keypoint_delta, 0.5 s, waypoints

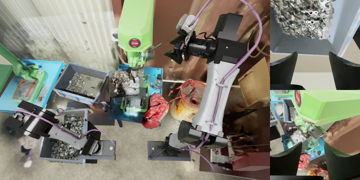R 136 409 410, -78 30 55, 47 -30 83, 52. L -452 915 141, 3 100 -1, 100 -3 6, 76. Camera 831, 0 88 48, 100 0 0

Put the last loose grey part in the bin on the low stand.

R500500500500500500499501500 L497494505501501502492499498
